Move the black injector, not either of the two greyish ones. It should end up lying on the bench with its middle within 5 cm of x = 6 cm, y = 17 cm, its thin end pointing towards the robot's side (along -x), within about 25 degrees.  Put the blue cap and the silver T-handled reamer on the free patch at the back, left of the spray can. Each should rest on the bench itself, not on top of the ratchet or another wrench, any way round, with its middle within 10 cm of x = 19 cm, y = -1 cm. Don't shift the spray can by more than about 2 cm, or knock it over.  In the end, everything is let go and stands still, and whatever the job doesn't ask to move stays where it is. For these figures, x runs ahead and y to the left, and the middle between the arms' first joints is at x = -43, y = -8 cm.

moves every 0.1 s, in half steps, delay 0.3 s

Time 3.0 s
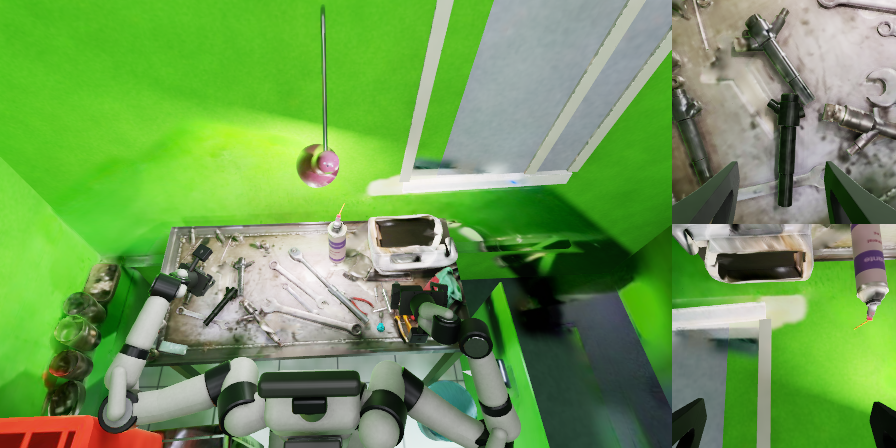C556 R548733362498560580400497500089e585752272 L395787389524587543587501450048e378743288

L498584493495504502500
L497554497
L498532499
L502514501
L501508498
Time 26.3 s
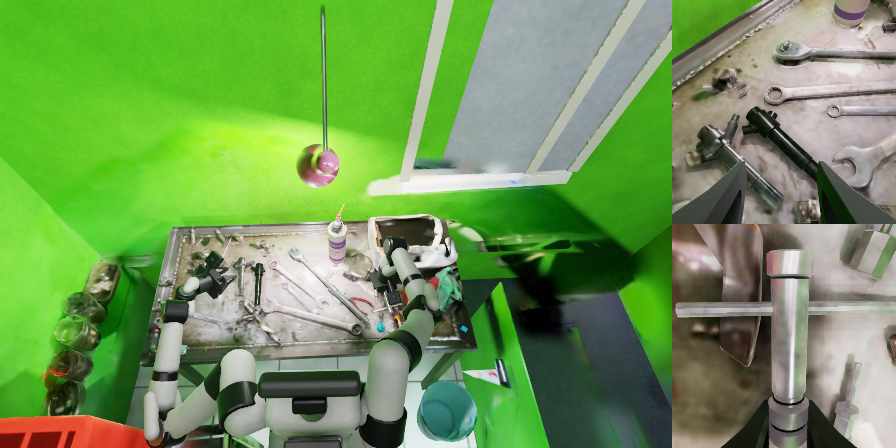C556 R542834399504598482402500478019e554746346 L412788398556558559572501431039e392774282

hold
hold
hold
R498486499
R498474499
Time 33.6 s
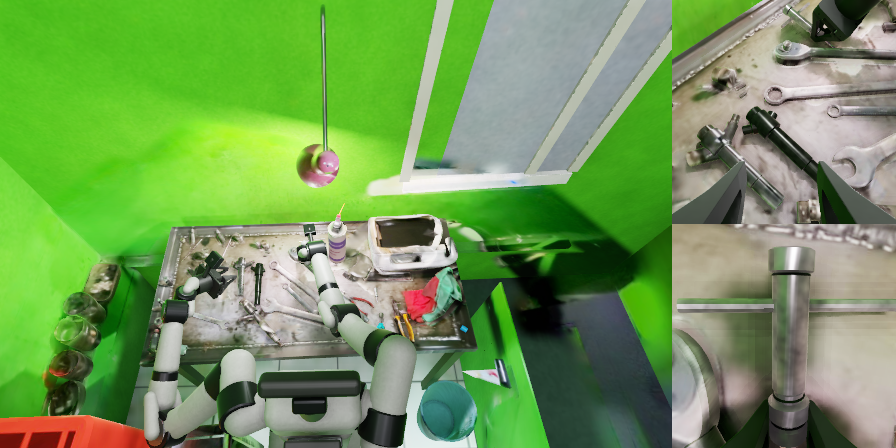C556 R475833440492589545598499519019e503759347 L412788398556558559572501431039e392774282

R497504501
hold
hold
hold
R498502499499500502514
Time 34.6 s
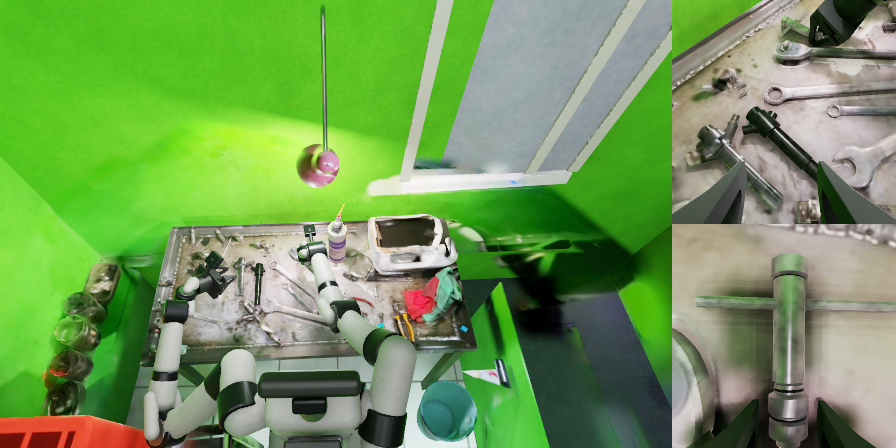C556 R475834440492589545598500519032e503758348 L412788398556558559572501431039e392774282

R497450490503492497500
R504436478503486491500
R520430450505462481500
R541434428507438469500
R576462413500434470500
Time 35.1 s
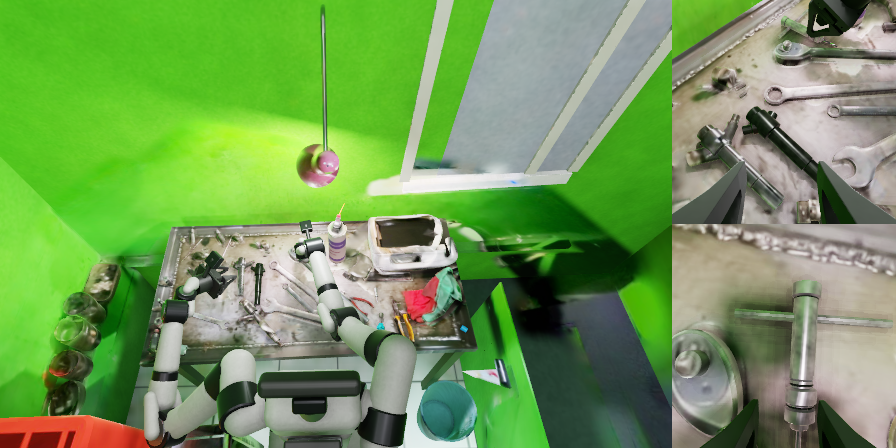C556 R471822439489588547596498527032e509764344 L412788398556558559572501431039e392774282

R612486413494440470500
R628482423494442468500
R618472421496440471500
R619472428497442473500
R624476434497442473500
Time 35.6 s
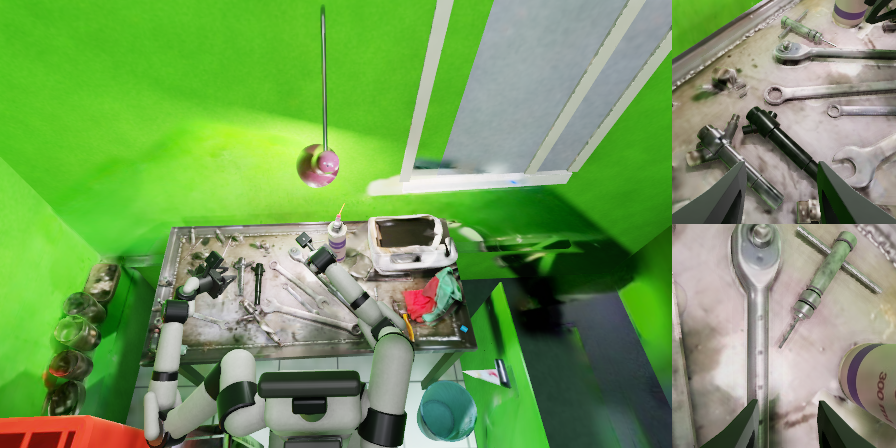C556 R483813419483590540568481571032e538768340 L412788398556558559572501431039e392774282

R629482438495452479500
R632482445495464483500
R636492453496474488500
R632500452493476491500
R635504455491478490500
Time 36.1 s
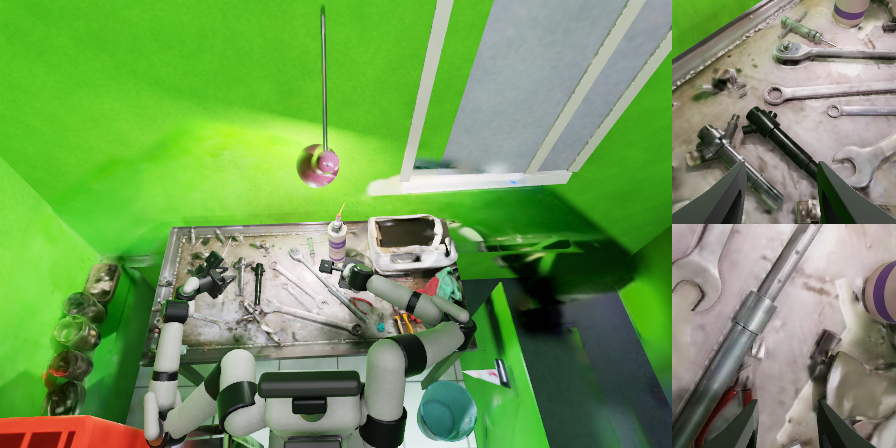C556 R513808400483595527518476596032e575736330 L412788398556558559572501431039e392774282

R633506456491478490500
R631506460493478491500
R636510458490478492500
R635510455490478492500
R634510457490480492500
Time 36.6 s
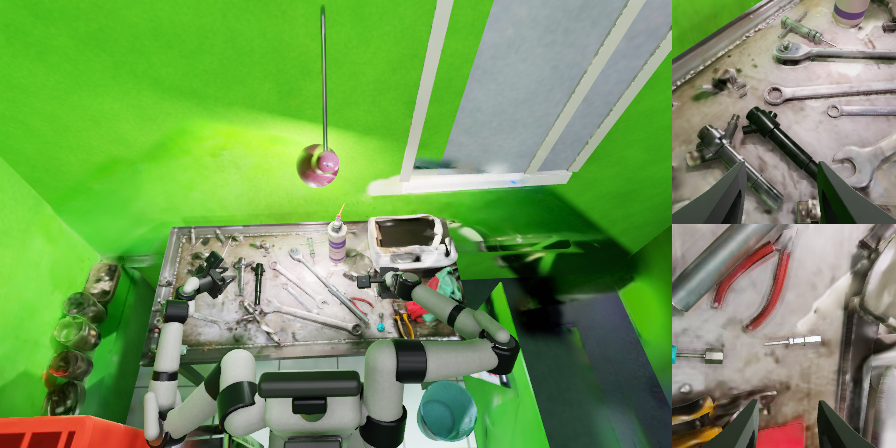C556 R543808390484597517493481598032e587718312 L412788398556558559572501431039e392774282

R632508458492478493500
R630506457492478493500
R627508454490478492500
R626508458490478492500
R621510459491478495500
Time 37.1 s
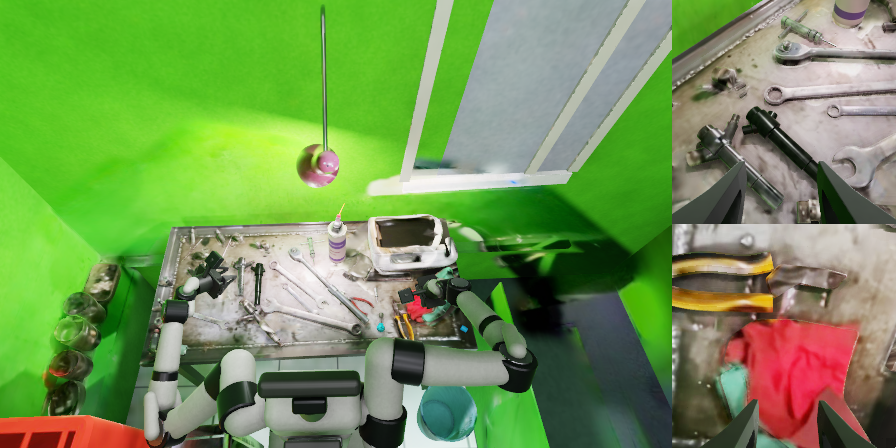C556 R575810380486599507471489595032e589711304 L412788398556558559572501431039e392774282

R615510458491480495500
R593510465493484495500
R566510477494484498500
R536510489497488501500
R519508494499494502500
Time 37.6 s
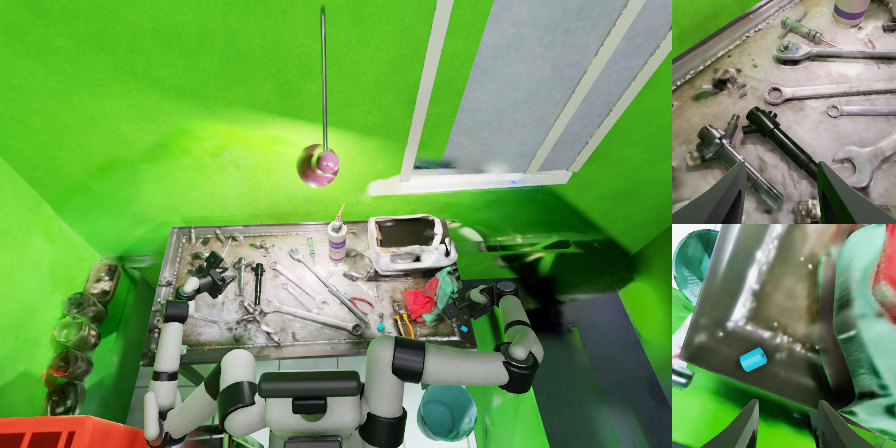C556 R608811370493600497454500589032e590713304 L412788398556558559572501431039e392774282

R503504497
hold
R496500505
R496500505
R494500504
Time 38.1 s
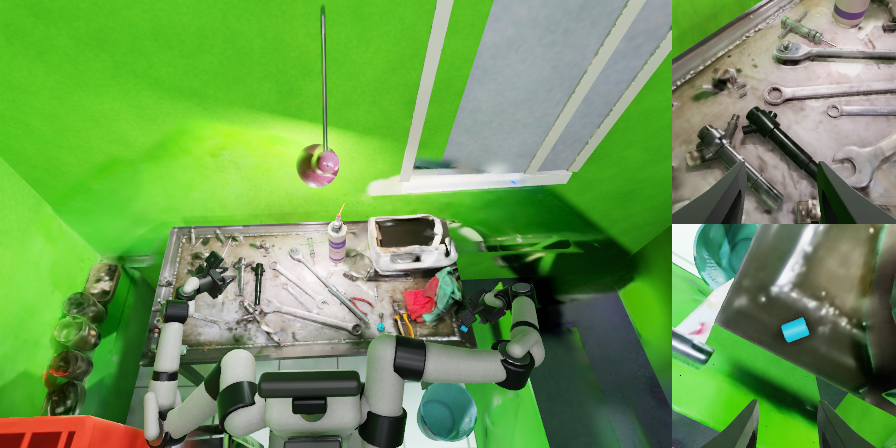C556 R613812368494600494449502586032e590716306 L412788398556558559572501431039e392774282

R495502502
R495502502
R495502502
R495500502
R495500502
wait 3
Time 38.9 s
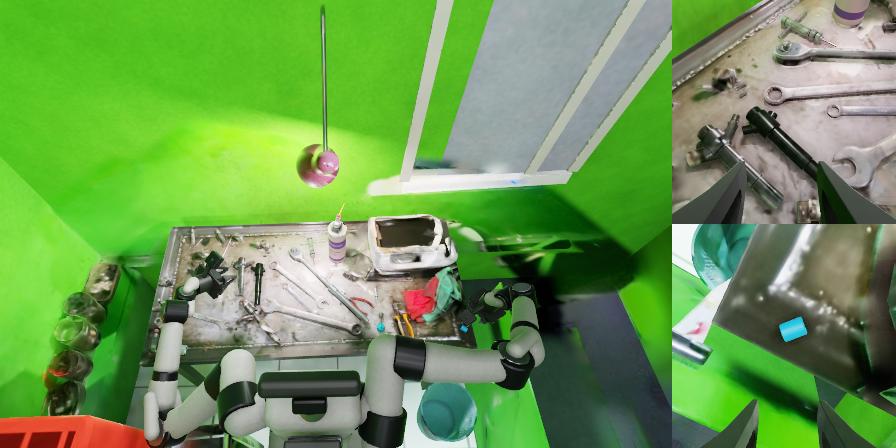C556 R613812368493600495449501586032e590717307 L412788398556558559572501431039e392774282

R494514500500488500500
R489528496500474500500
R475554493499456502500
R472570490499444502500
R476570491499458504500
R479562493499476504500
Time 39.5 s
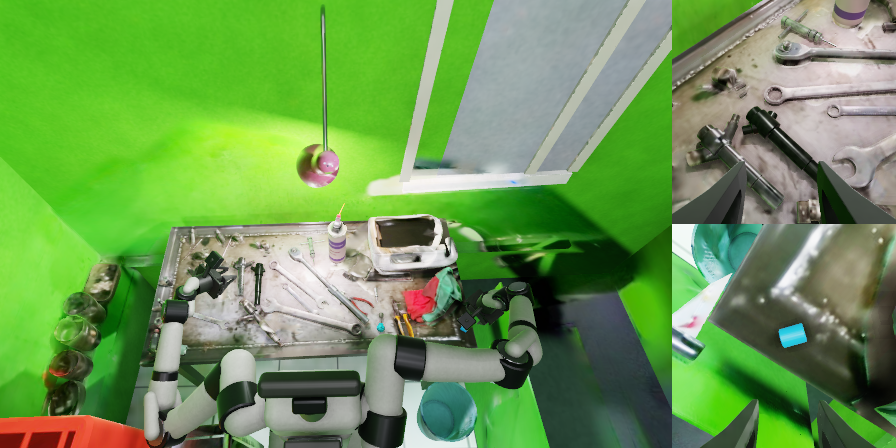C556 R612816368495600495437501578032e590719308 L412788398556558559572501431039e392774282

R487550500499490502500
R496544499
R497532501
R497524501
R499510504
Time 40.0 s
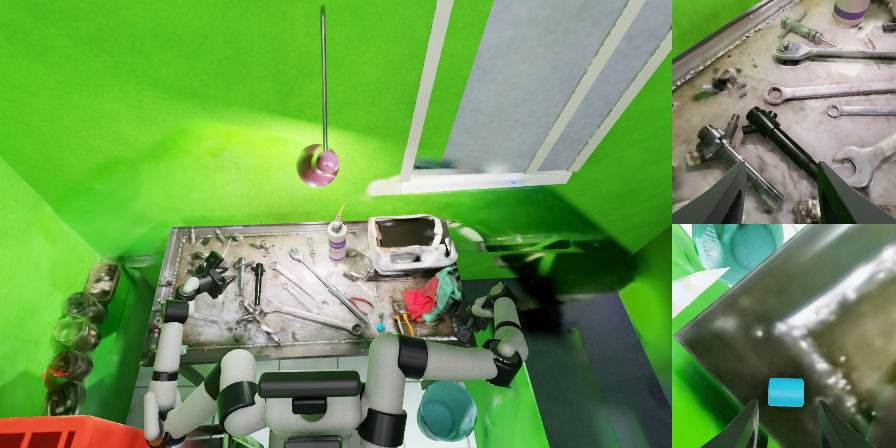C556 R609831366496600493419501558032e590731311 L412788398556558559572501431039e392774282

R499504502
hold
hold
R501500503502500501479
R501498503502500501479
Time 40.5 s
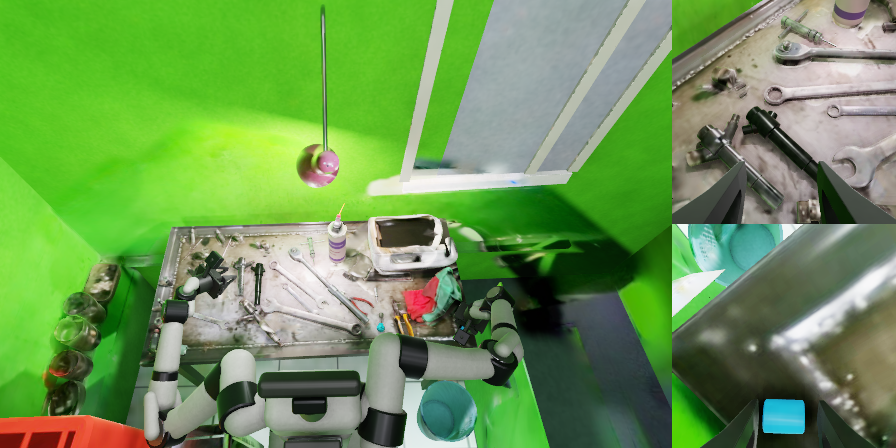C556 R608834366495600492419501558032e589734312 L412788398556558559572501431039e392774282

R501498503501500498490
R501500503501500498492
R502500501500500500492
R499500502500500500492
hold
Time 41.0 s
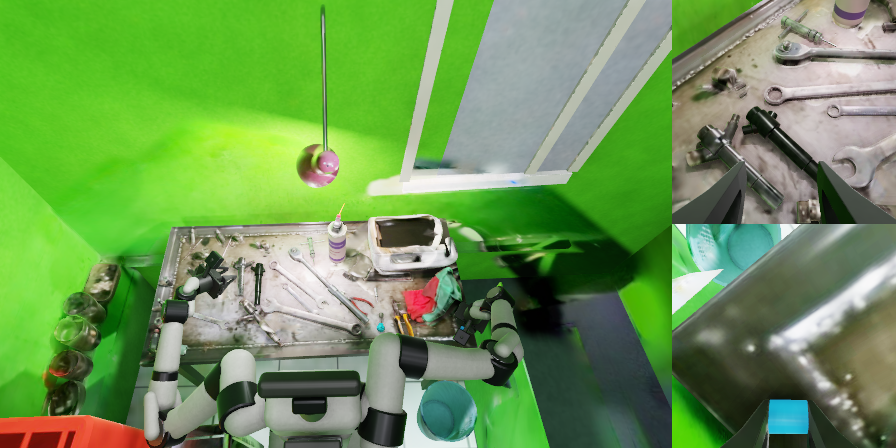C556 R608834366495600493418500558019e589732312 L412788398556558559572501431039e392774282

hold
R502486501
R502474501
R498444499500504500490
R500414500501508498490
R481390510503520499490
R462384516504532499490
R424420528504538499490
R403454540504540499490
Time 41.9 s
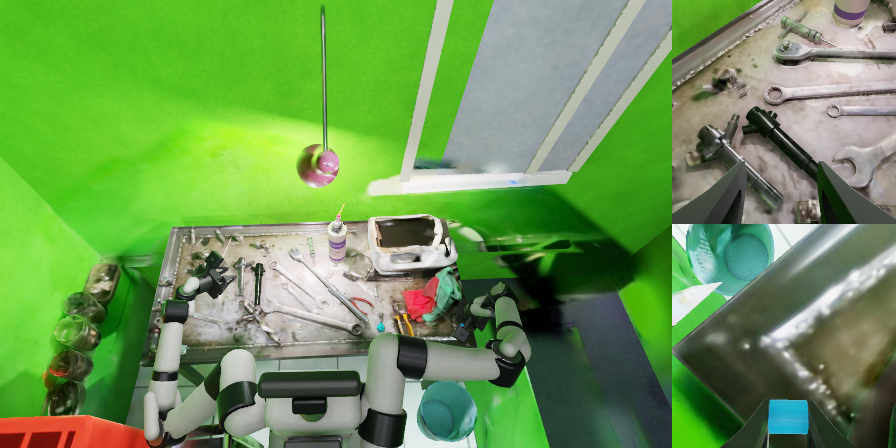C556 R604821366492599493423498564019e590723308 L412788398556558559572501431039e392774282

R381482542503536503490
R378494537502534505490
R380496538502534505490
R374494544502532505490
R372496543502532505490
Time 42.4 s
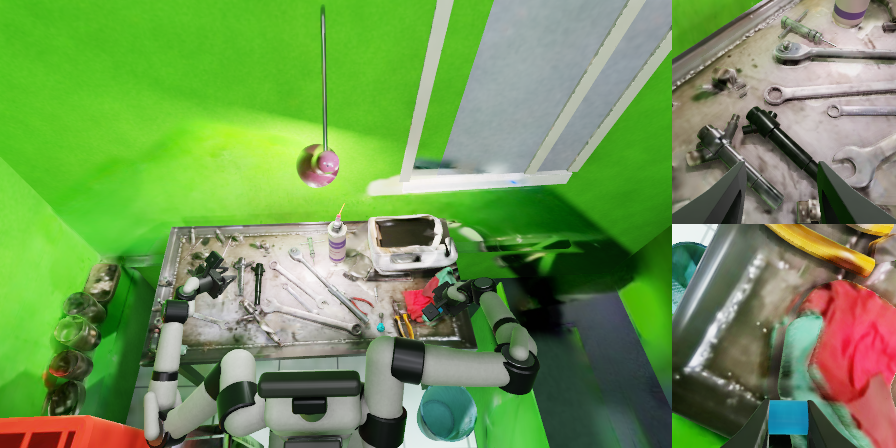C556 R579810375489599500449494586019e589711304 L412788398556558559572501431039e392774282

R369498540502532505490
R367498539500530506490
R365498539500530506490
R363498538502532507490
R359498537501530509490
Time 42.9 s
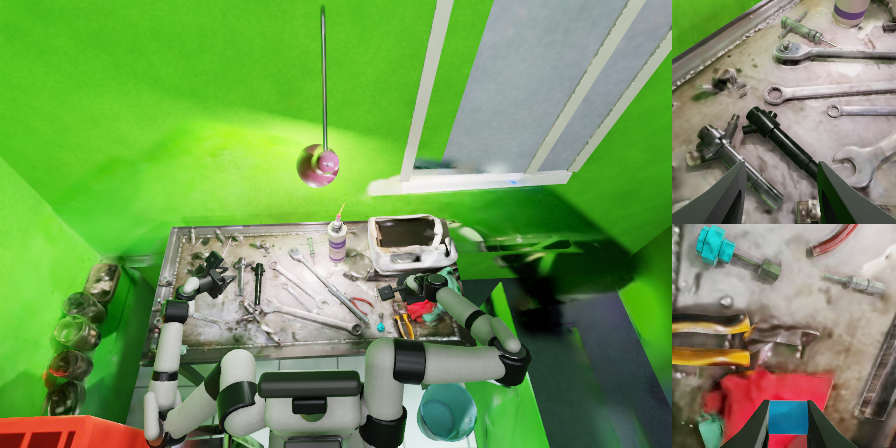C556 R548809387487599508479489597019e587718311 L412788398556558559572501431039e392774282

R360500541502530507490
R360500545504530508490
R365502551504536512490
R366502554503538516490
R368514548497540520490
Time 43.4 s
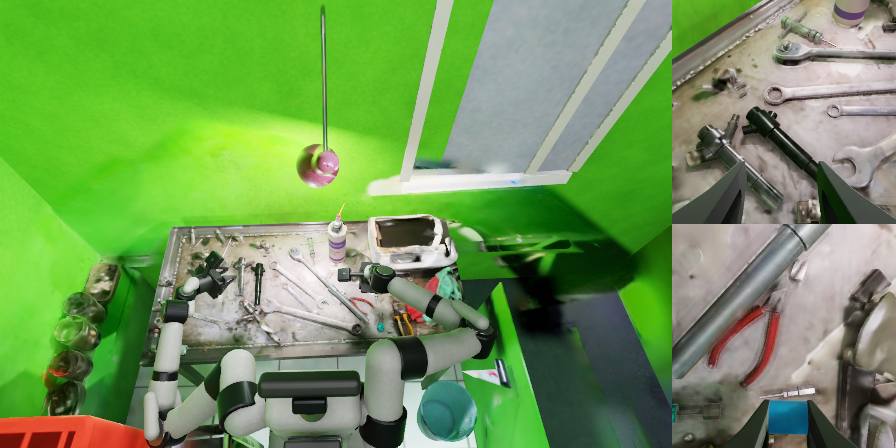C556 R516810398486598514509487599019e575735329 L412788398556558559572501431039e392774282

R364520547496542522490
R367520550498544523490
R364520547498542525490
R370518549498542523490
R372518548498542523490
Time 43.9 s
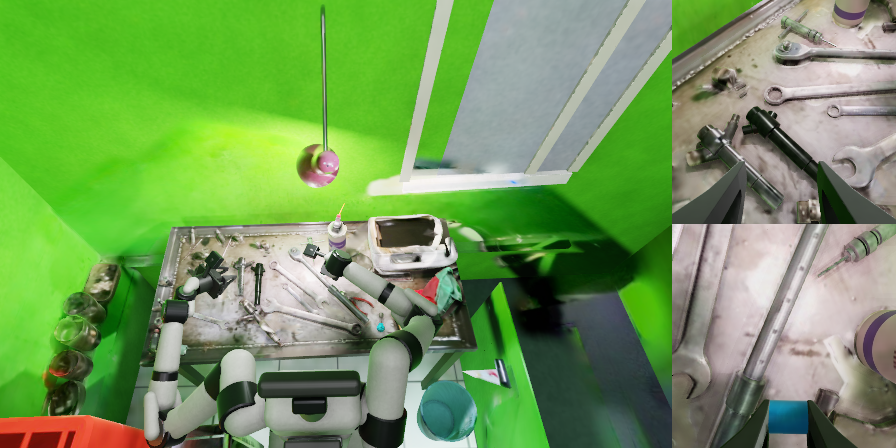C556 R485812414478595523548489587019e548755343 L412788398556558559572501431039e392774282

R395528532498532518490
R416536521499522515490
R454534509499510508490
R483530500
R497514501
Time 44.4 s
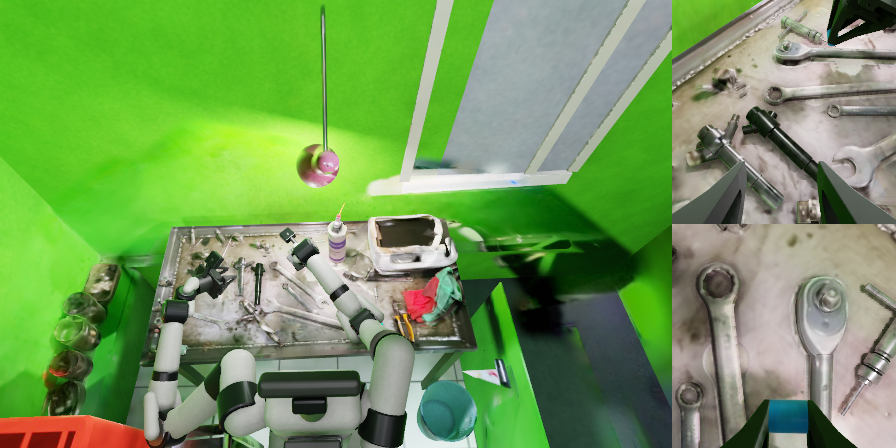C556 R459818426472591532574499567019e517767344 L412788398556558559572501431039e392774282

R502506501
R499498502
hold
R501512503
R503526503
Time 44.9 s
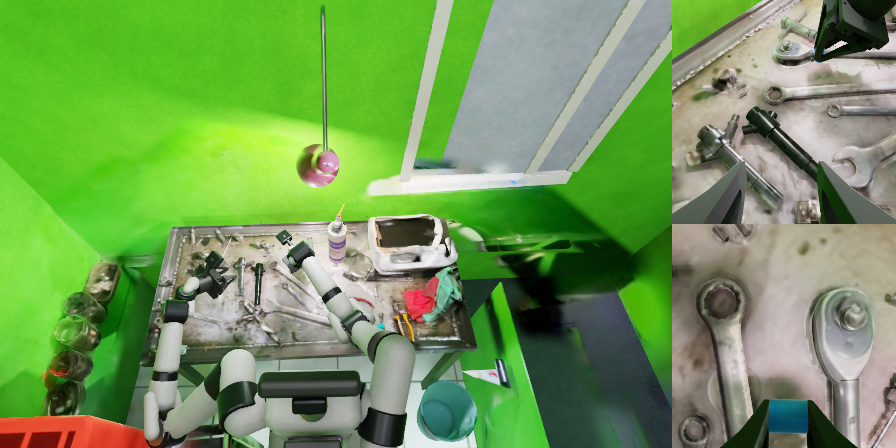C556 R458822426472591531575501566019e512767344 L412788398556558559572501431039e392774282

R504542499
R504550499
R503542499
R500530500
R497520501
R497514501
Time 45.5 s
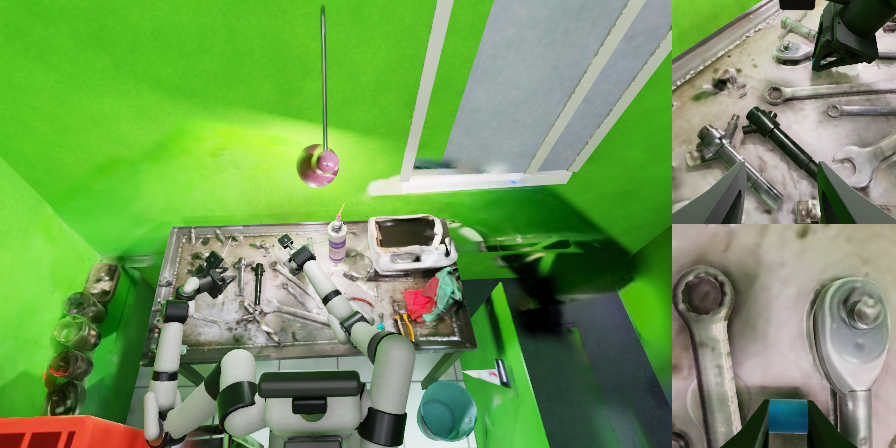C556 R459831426472591531575501566019e511768343 L412788398556558559572501431039e392774282

R500508500
R503508499
R503508497
R503508497
R505508498
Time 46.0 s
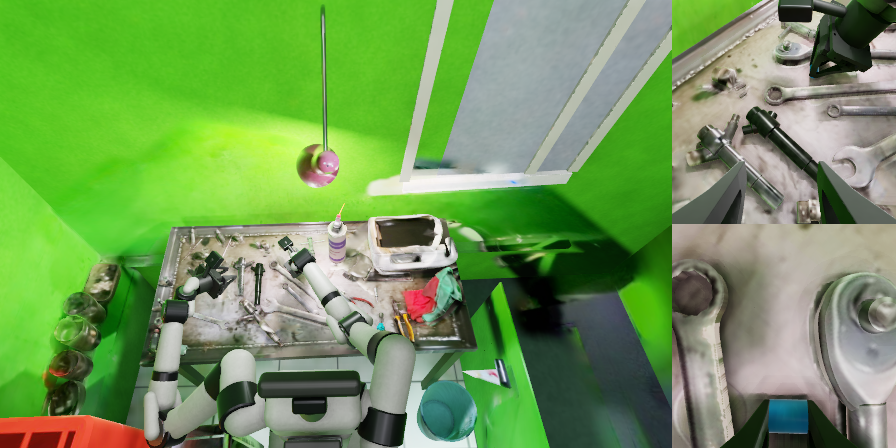C556 R458833427471590532575500566019e511768343 L412788398556558559572501431039e392774282

R506508496
R506508496
R503506497
R501504496
R503506497
R503506497
R503506497
R506508496
R506506496498500499514
R503506497498500499514
R499502497498500499510
hold
R502488501
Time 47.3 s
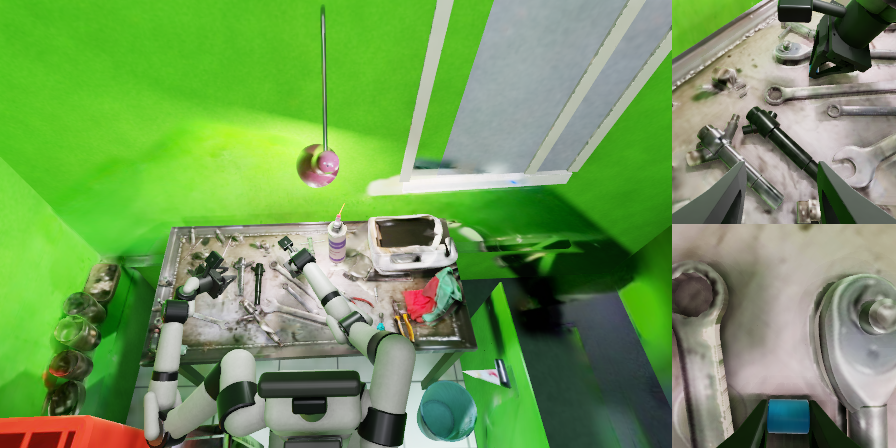C556 R458834427471590532575500566031e510768343 L412788398556558559572501431039e392774282

R502478501
R500448500
R499428497502498501500
R505402491508494501500
R513390481509490499500
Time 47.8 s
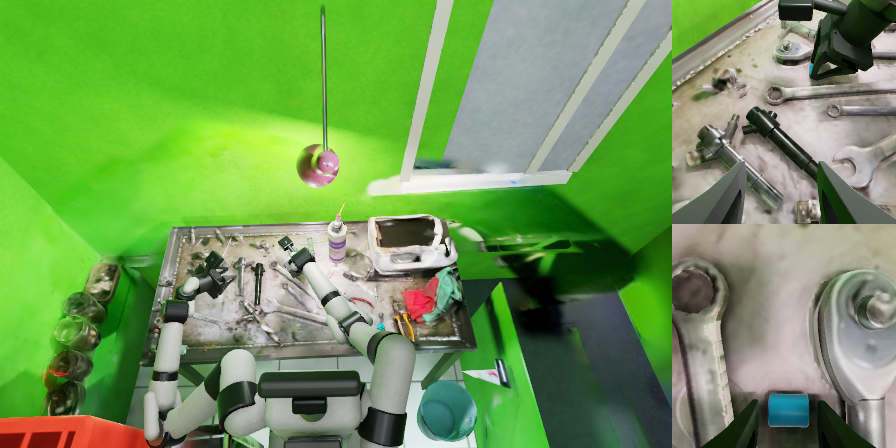C556 R458830426472591531576501565031e512768343 L412788398556558559572501431039e392774282

R527404461509490499500
R538416448510492497500
R535440444505492498500
R531462449503494497500
R531476473504498495500
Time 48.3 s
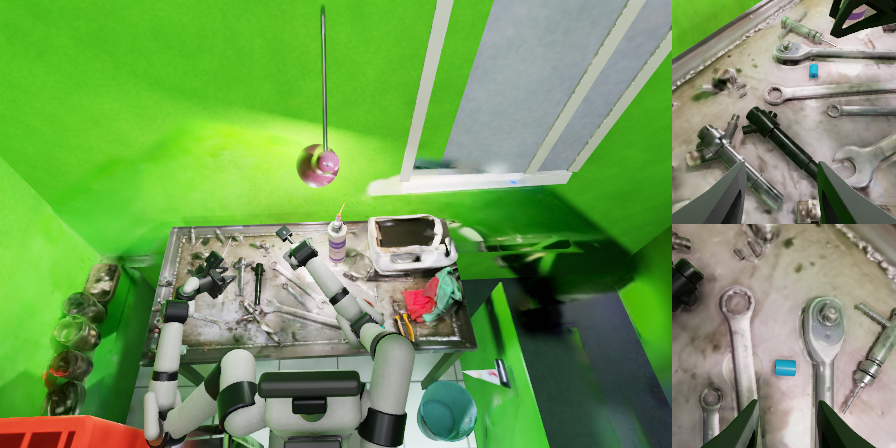C556 R462803421470587539571493570031e522769342 L412788398556558559572501431039e392774282

R520476486
R511488493
R507494498
R506498500
R504500499
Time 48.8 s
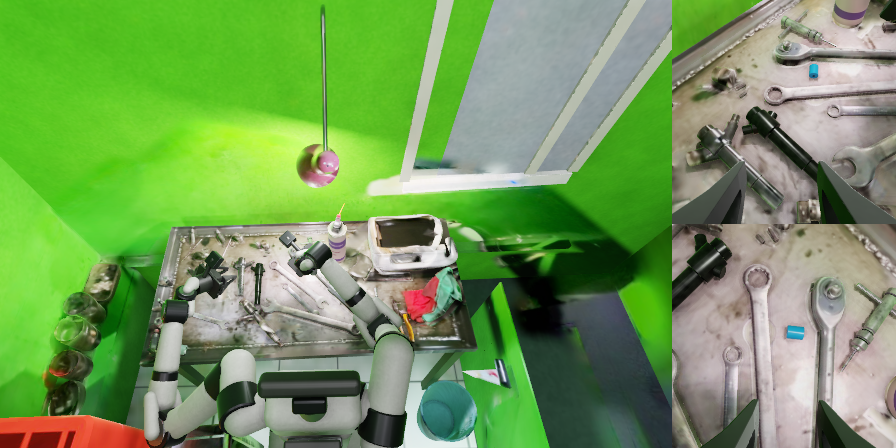C556 R465797412469587538569493572031e532769342 L412788398556558559572501431039e392774282

R504500499
R504500499
R504498499
R504498499
R504498499
R504498499
R504498499
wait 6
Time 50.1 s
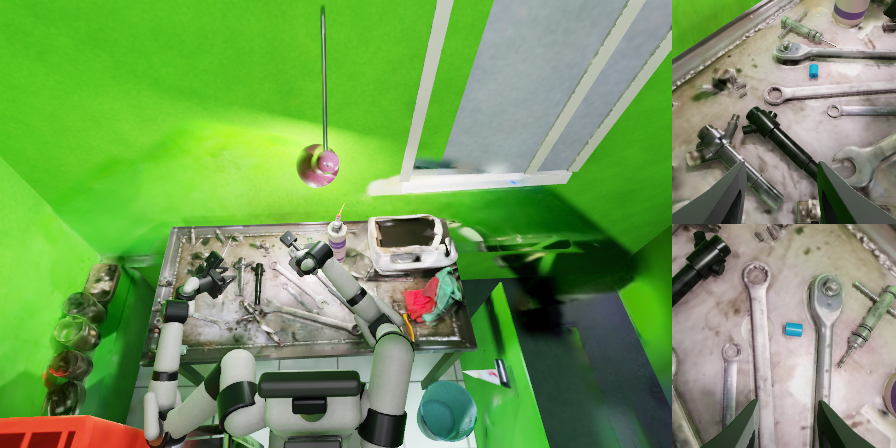C556 R466797412469587539569492572031e532769342 L412788398556558559572501431039e392774282

hold
hold
hold
hold
hold
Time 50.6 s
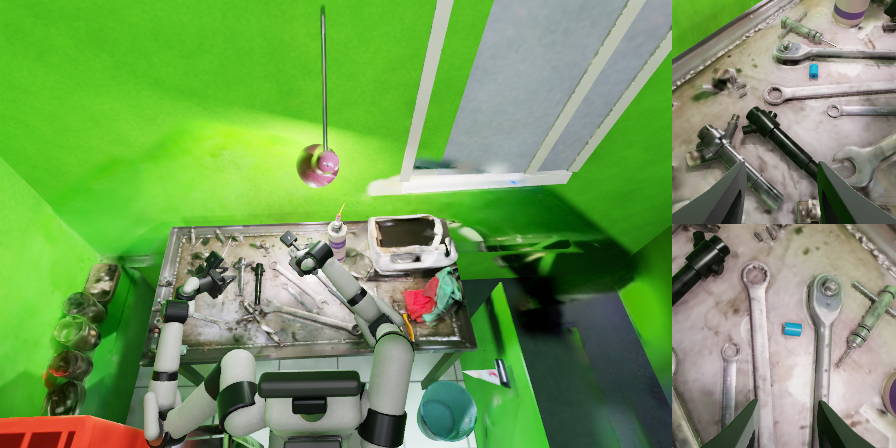C556 R466797412470587539569492572031e533769342 L412788398556558559572501431039e392774282

hold
hold
hold
hold
hold
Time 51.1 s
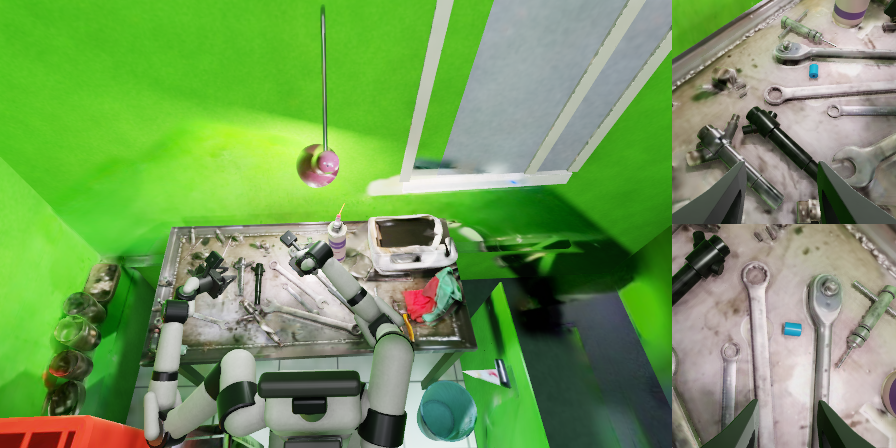C556 R466797412470587539569492572031e533769342 L412788398556558559572501431039e392774282

done
